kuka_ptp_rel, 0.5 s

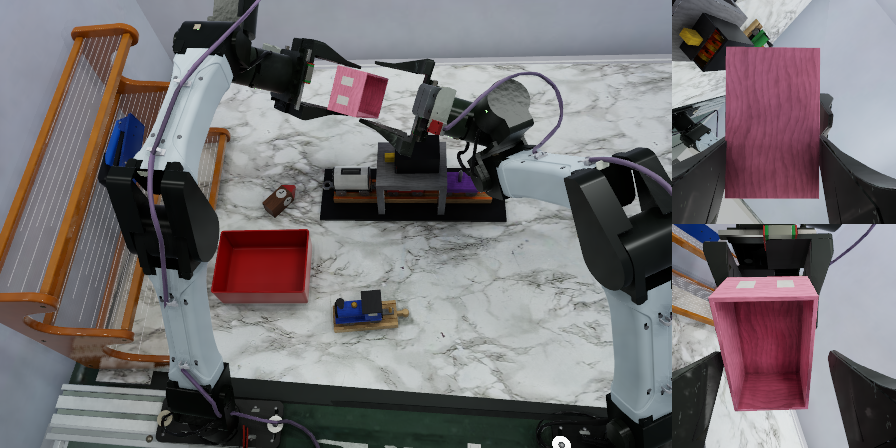R joints 27 122 78 67 -52 -27, 454 66 247, 15 96 25, 68 -28 67, 85. L joints -6 122 124 -63 50 -73, 456 109 255, 24 -79 -57, 71 -26 66, 66. Camera -128 5 865, 49 14 -86, 8 -99 -12

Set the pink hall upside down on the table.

R: PTP_REL {A1 0.17, A2 0.30, A3 0.11, A4 0.62, A5 -0.15, A6 0.20}
L: PTP_REL {A1 -0.10, A2 0.00, A3 -0.04, A4 0.14, A5 -0.05, A6 -0.13}
L: GRIP(24.5)
